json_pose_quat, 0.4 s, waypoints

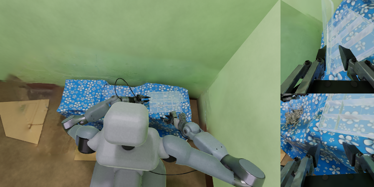R 300 -230 128, 50 51 -70, 49 -83 -25, 50. L 439 -102 157, 31 -92 -23, -58 1 -81, 26. Camera -127 -49 1235, 49 2 -87, 9 -100 3
{"right": {"position": [0.300, -0.230, 0.128], "rotation": [0.210, -0.901, -0.197, -0.324], "gripper": 0.050}, "left": {"position": [0.439, -0.102, 0.157], "rotation": [0.079, 0.345, -0.706, 0.614], "gripper": 0.026}}

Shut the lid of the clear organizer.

{"right": {"position": [0.301, -0.233, 0.128], "rotation": [0.209, -0.901, -0.197, -0.325], "gripper": 0.051}, "left": {"position": [0.423, -0.105, 0.097], "rotation": [-0.022, 0.197, -0.764, 0.614]}}
